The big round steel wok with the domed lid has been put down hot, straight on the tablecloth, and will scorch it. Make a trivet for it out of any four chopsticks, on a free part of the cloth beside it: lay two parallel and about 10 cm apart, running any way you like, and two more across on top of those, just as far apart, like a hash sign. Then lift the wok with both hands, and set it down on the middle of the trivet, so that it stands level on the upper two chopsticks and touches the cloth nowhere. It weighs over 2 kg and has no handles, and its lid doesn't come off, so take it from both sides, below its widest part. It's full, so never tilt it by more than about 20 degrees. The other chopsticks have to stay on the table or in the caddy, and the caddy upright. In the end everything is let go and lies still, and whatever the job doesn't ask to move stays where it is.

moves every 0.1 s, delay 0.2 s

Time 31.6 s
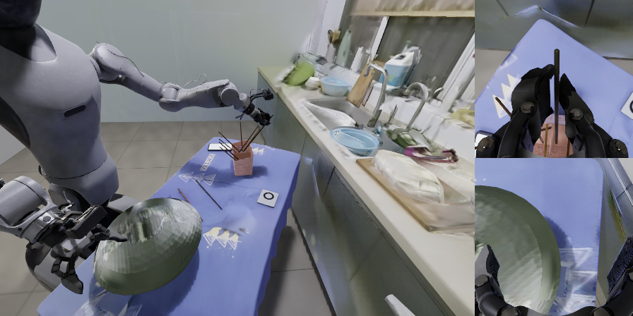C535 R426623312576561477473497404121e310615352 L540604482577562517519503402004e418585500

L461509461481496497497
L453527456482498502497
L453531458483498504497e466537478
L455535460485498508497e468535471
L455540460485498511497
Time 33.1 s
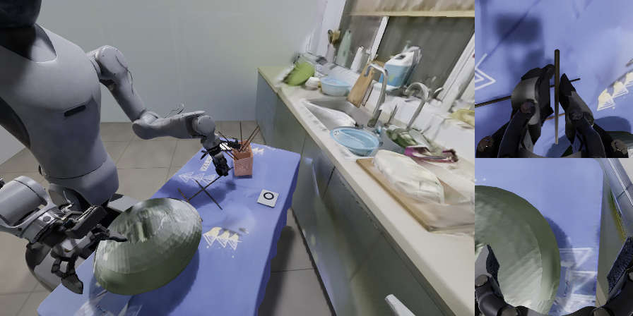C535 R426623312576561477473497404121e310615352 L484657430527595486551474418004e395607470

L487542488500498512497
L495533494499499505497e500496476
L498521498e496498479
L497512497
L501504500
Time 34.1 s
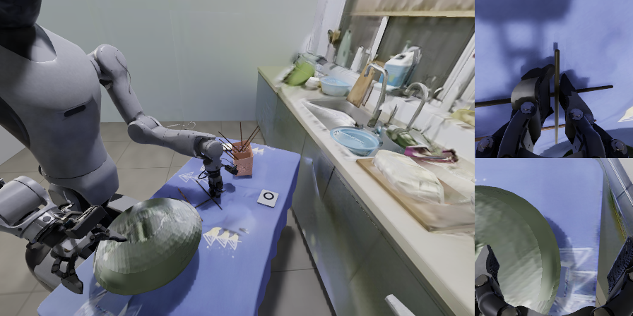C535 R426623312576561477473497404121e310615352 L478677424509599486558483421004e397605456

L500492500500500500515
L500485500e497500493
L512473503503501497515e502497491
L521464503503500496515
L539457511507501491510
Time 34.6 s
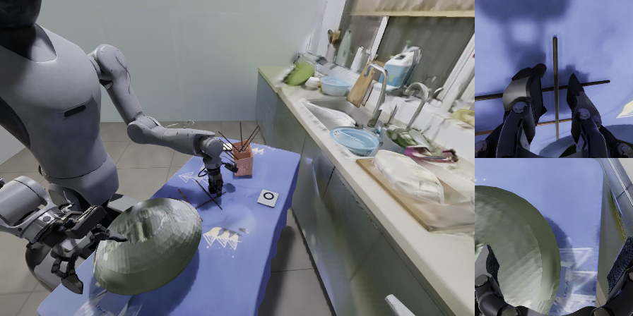C535 R426623312576561477473497404121e310615352 L479672425509599487557484420026e398604455

L550458518510503488500
L552458525512504486500e521486491
L550458531514503485500e516487489
L543460534513502485500
L540461540514504484500
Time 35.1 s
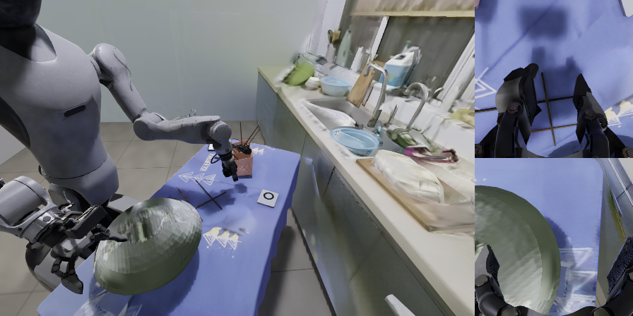C535 R426623312576561477473497404121e310615352 L501651435529595505551488415036e406600455

L533464550516504483500
L526466555517504482500e491510514
L515472561517504482500e480516518
L507477563515503483500
L496484568515503484500
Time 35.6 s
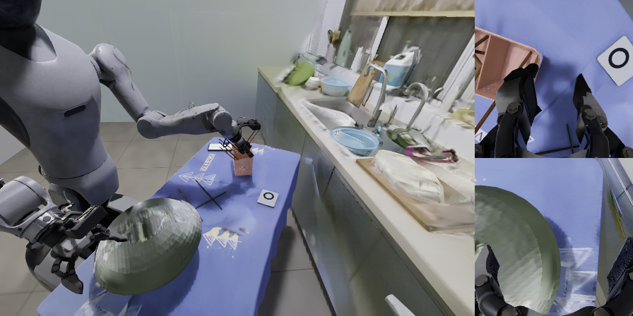C535 R426623312576561477473497404121e310615352 L517633460558577525541498409036e404602461

L488488568515503485500
L484495555512501489500
L484499541508501493500
L491500520504501496500
L496501510
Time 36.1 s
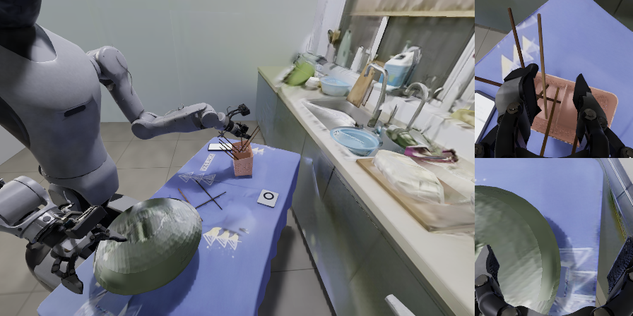C535 R426623312576561477473497404121e310615352 L514627487575555536538509408036e391609474

hold
hold
hold
L504502503500500500493
L509505505499500500493
L515509508500499500495
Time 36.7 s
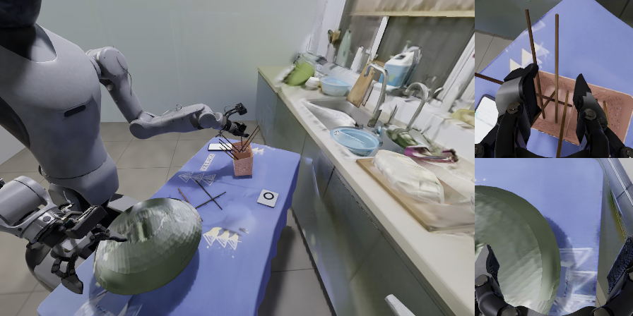C535 R426623312576561477473497404121e310615352 L513627490576553537538510408034e389609476

L519512510
L521514511
L521514512
L518512510
L514510507
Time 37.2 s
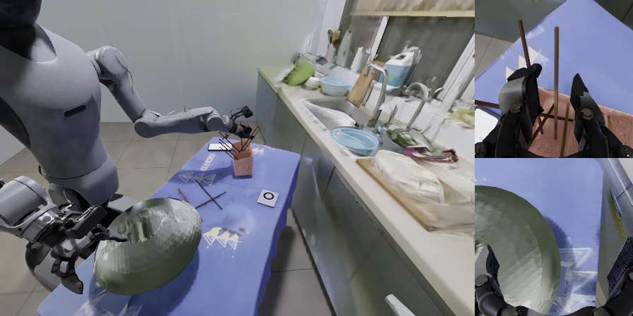C535 R426623312576561477473497404121e310615352 L522633494576553538538510408030e395607476

L508505504500500501471
L503501502500500501471
L501498501500500500482
hold
L504490502
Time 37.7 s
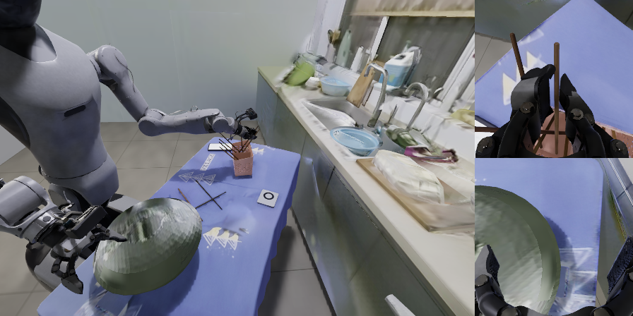C535 R426623312576561477473497404121e310615352 L526636496576553538539510408005e399606477

L508480503
L508482502
L504492500
hold
hold
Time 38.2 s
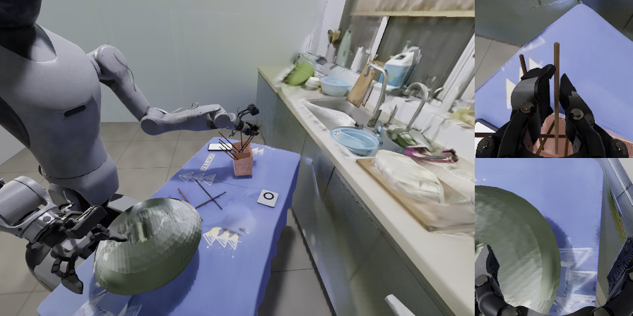C535 R426623312576561477473497404121e310615352 L528631497576553538539510408005e402604477

L504491500
L508481501
L516462504
L521452505
L524445506
L522447506
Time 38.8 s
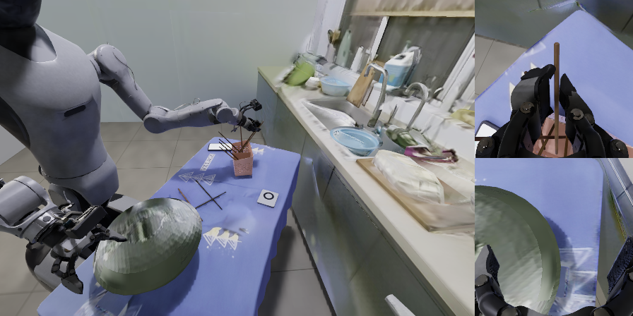C535 R426623312576561477473497404121e310615352 L533619498575554538538510408005e407601479

L508452504502505499497
L495457502504509500497
L468470498509517501497
L448479495514524501497
L435492492516527502497
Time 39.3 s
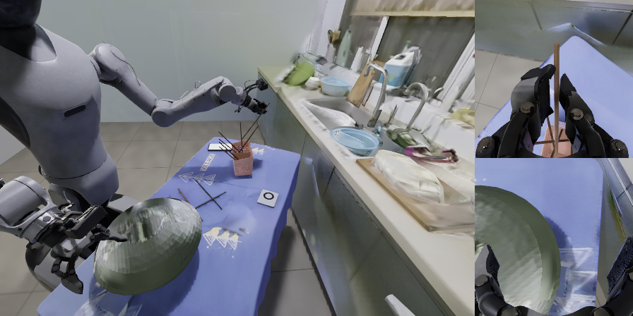C535 R426623312576561477473497404121e310615352 L533597498580552529524516404005e409597486

L434497488517529503497
L436504484517530503497
L438508482517529502497
L439515478517529503497
L441518475517530503497
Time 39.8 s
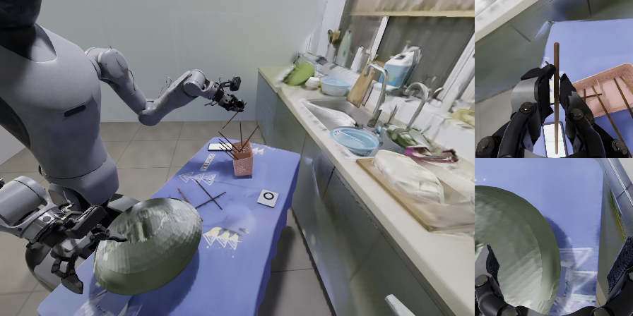C535 R426623312576561477473497404121e310615352 L502596489586552499472544415005e382602504

L444523472517530503497
L446527470517529503497
L449532468516528504497
L451535466516528504497e476464533
L455538463515528503497e490460536
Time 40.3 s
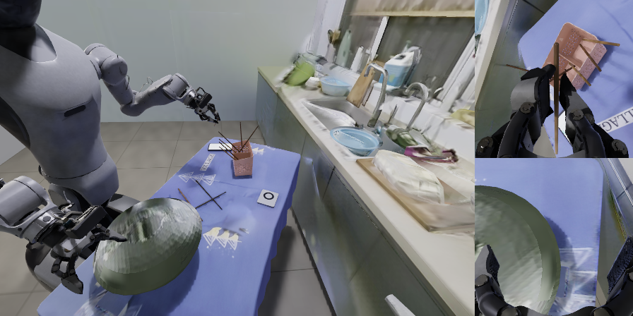C535 R426623312576561477473497404121e310615352 L474608473574560471434562457005e360594518

L455542461515528504497
L458544460515527504497
L461544459514526504497e532474523
L464546458513526504497e546478519
L466548459513525503497
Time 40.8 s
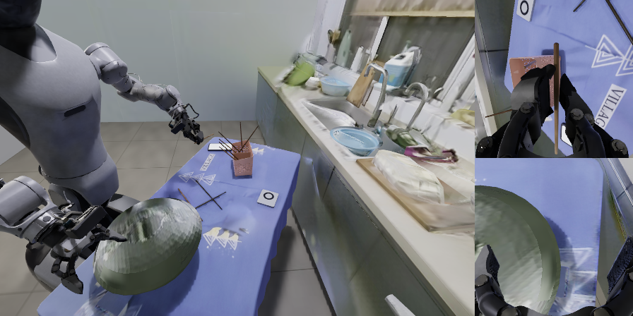C535 R426623312576561477473497404121e310615352 L454628453554573458423563509005e361581530

L470547458512524503497
L472547457512523503497
L478547457510521502497e542524475
L481548455509520502497e540526469
L485548462509518501497
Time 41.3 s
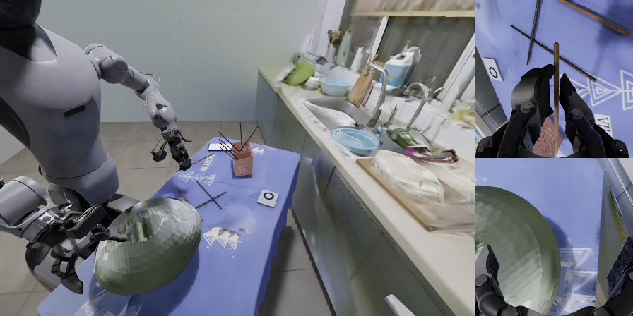C535 R426623312576561477473497404121e310615352 L439653433532585458432552553005e381583527

L487547464507515501497
L492540478504509501497
L496532489501504501497e516505486
L500520498e514498495
L500512501
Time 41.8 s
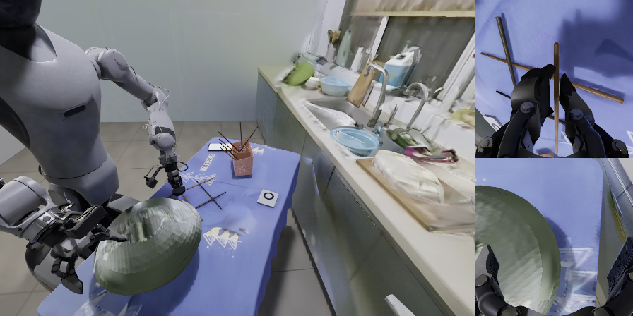C535 R426623312576561477473497404121e310615352 L434674420522589461445544571005e392593515

L501505500
L500502500
hold
hold
hold
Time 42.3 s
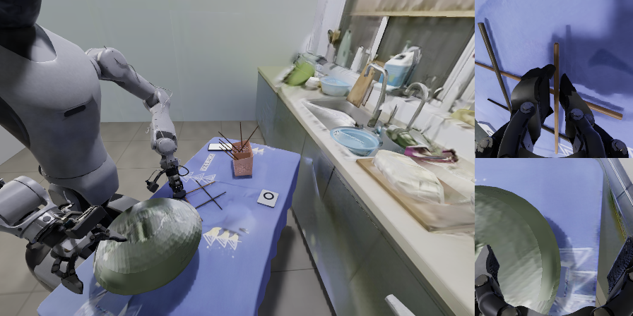C535 R426623312576561477473497404121e308615351 L434677420521590461445544571005e395593514

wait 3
R492499500500494498500 L500499499500500500519
R483498500500488496500 L500499499500500500519
R468506495500481493500 L500492500500500500514
R459514496500475491500 L500486500
R452532491500476493500 L505477496496497504540e511488507
R453542492500476493500 L508472493491494509540e513485508
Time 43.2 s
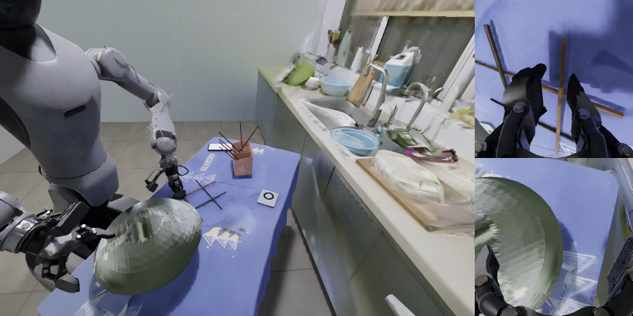C535 R417623314586550501502499400121e297611348 L433675420521590461445544571021e396592514

R457550494501477494500 L517472488485490515540
R461554494501480495500e485480467 L519476483480486520540
R473544495502486496500e488478459 L524479483478484521540
R477539498500487498500e494479461 L522480483478484522540
R486524498500493501500 L520480483479484522528e505502494
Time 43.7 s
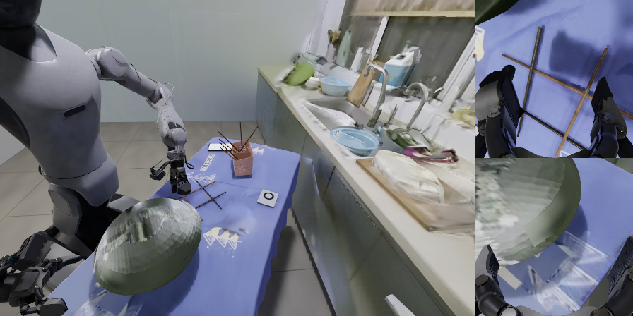C535 R400642313587536534538496408121e284602339 L439662412504578438421541546093e399589516

R495509499 L521480482478484522514e505504492
Re495487484 L521480482478485522500
Re494483480 L520481482479485523500
R497503502 L516484485483488518500
R498502501 L513489489487491513500
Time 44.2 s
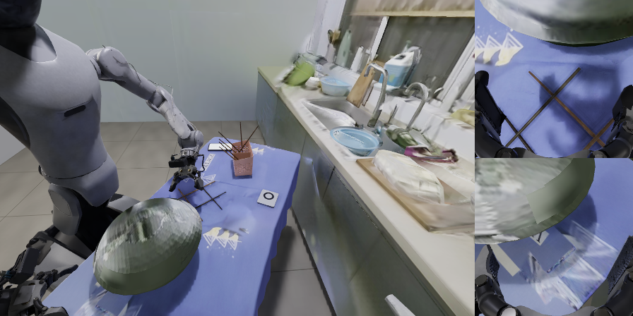C535 R397647312584536539543497410121e282596329 L448651402498548412401514509120e399592512

Re498491490 L507494495493496507500
Re498491491 L503499499e503498500
R498502501 Le504496502
hold
hold
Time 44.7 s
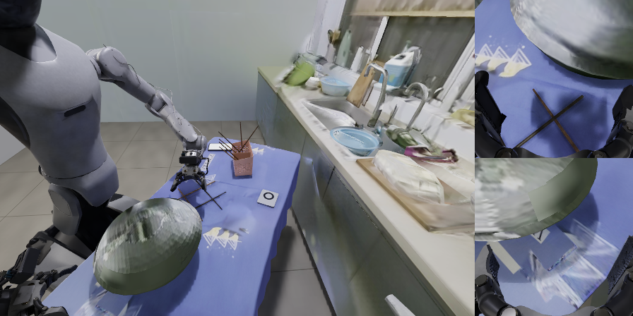C535 R397648312584537540544497410121e281592325 L451648398500537407400503501120e399594509

hold
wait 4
R501507502500499500500 L498507499
R502514504500498500500 L497515497500502500500
R505528507500496500500e516500484 L493529492501505500500
R507537510500494500500e524502481 L493537488500506500500
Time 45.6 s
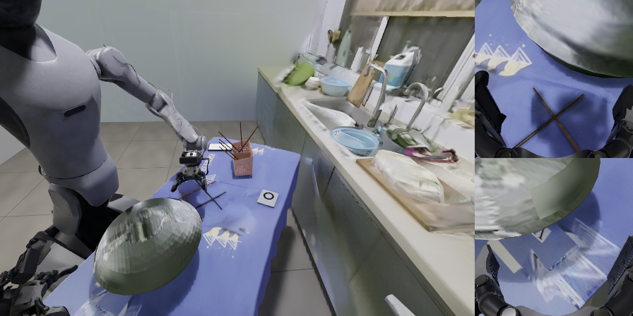C535 R396651313583537541545497411121e284593323 L450651399499537407400503502120e400595506

R508540513499491502500 L490537484500508501500
R513534514499491501500 L489535482501509501500e520504465
R518524517500490499500 L490525477500510500500e522501463
R519518520500489500500e536507488 L488520476501512499500
R520511519500490500500e531502488 L489513475501511500500
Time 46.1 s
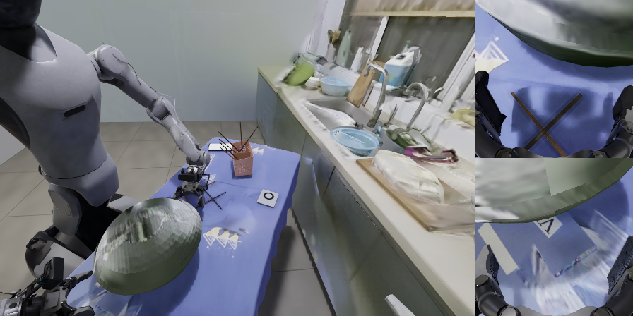C535 R401668320577538552558497418121e296597318 L446668391486537408401503516120e406598492

R517508516499491500500 L491510477501508500500
R514504512500495500500 L493505483500505500500
R512501511 L493503487
R507497508 L495498491
R505493507e500493491 L496494493
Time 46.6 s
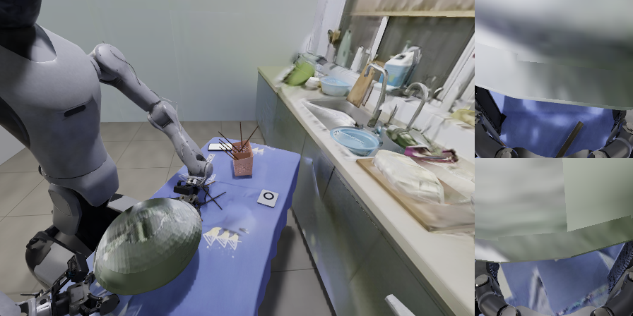C535 R408672328570538561566497425121e306599315 L442672381475537410404503528120e412598480

R505484505e497488487 L497486495e504495511
R505477504 L496480496e505494515
R506471503501499497500 L495476496
R507468503501499496500 L495470492497502500500
R510468507502499496500 L496468493496501501500
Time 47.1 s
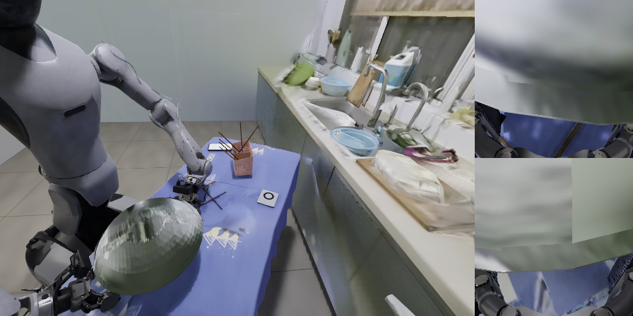C535 R407669329569541560567498425122e305595312 L442669383476541412404502527121e412596484

R512469511502498496500e499487488 L497469498496500501500
R518475522502496496500e508493490 L500476511496498501500
R524479530502493497500 L502480520496496501500e500488530
R529482539502492496500 L505486529496494500500e499485534
R532484543503492496500 L506487534496494500500
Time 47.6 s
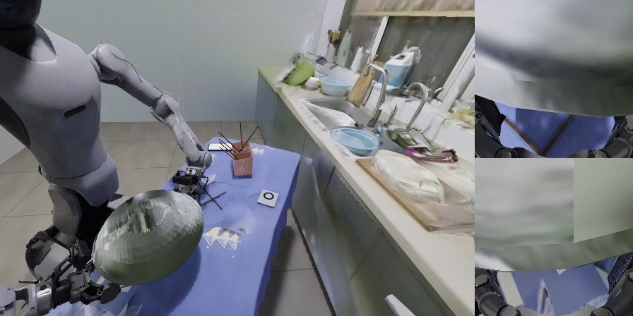C535 R410662333566541563570498428122e305593309 L443662390480541411403502523121e411593495

R532486546503492496500 L505488535496494501500
R533485546503492496500e531509504 L505487534496494501500
R533485545503492496500e533507502 L506486532496494500500
R533484545503491497500 L506485532496493500500
R533484546503491497500 L506486532496493500500
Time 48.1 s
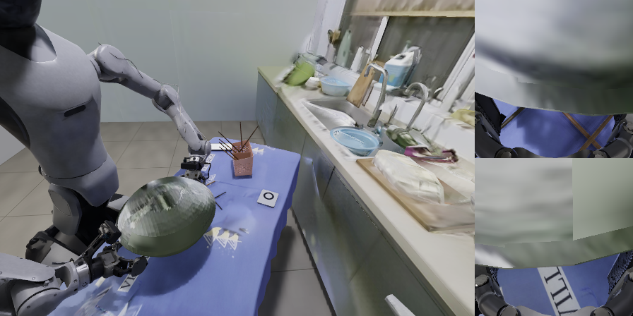C535 R422662352558541570578497437122e316598313 L448661412492541409401503511121e408586511

R533484547503491496500 L507487532496494500500
R533484548503492496500 L507488532496494500500
R533484548503492497500e541501510 L508488532496494500500
R533483550504491497500e544497510 L508488532496493500500
R533482549503491497500 L508488531496493500500
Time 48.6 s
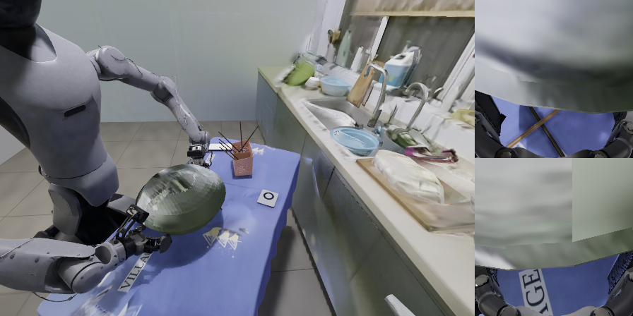C535 R434662370548542577585498448122e333602319 L452660433503541409400503498121e404579522

R532482549504491497500 L508490530496494500500
R530483548504492497500 L508491529496494500500
R524488539504494497500 L506496519497495500500
R519491532504495496500e531491513 L505500511497497499500
R512496521504497497500e524490507 L502502499496499499500
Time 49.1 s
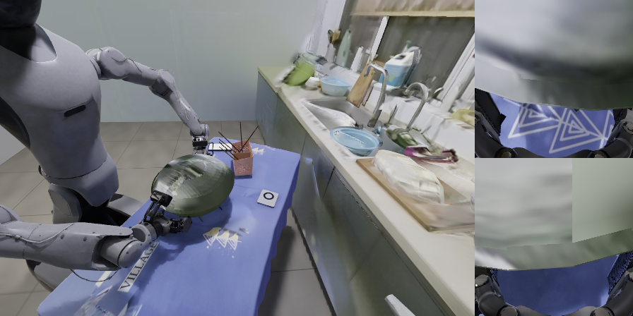C535 R446662387539541582591498459122e350601325 L456660452514541410401503486121e401574527

R508497514503498498500 L500505492496500500500
R505498511503499498500 L499504489496501500500
R504496512503499497500 L499502489496501499500
R503498511503499498500 L497503489496501500500
R502501510 L495504489497501501500
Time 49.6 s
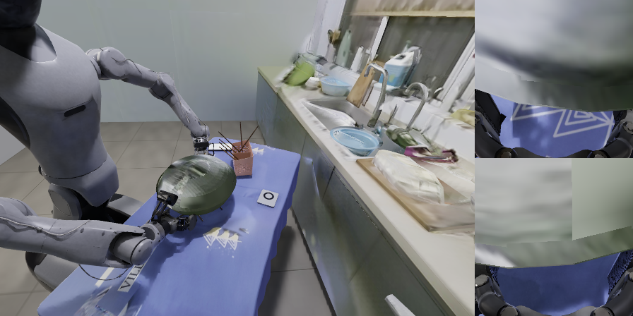C535 R447666390538540584592497460122e357599329 L457665455516540410401504484121e400577525

R501502508 L495506491
R500503506e507496501 L494506494e496510494
R499502503e507494499 L495506498
R499502499 L496505501
R499502498 L497504502
